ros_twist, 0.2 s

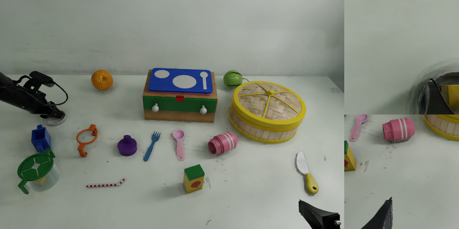R 185 -251 169, 80 20 -57, 23 -97 -1, 100. L 570 396 21, 45 -28 -85, -53 -85 0, 29. Camera 12 19 520, 74 -1 -67, -1 -100 1

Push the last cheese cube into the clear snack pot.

right_twist: {linear: {x: 0.000, y: 0.000, z: 0.000}, angular: {x: 0.00, y: 0.00, z: 0.00}}
right_gripper: {position: 0.100}
left_twist: {linear: {x: 0.000, y: 0.000, z: 0.000}, angular: {x: 0.00, y: 0.03, z: 0.01}}
left_gripper: {position: 0.021}
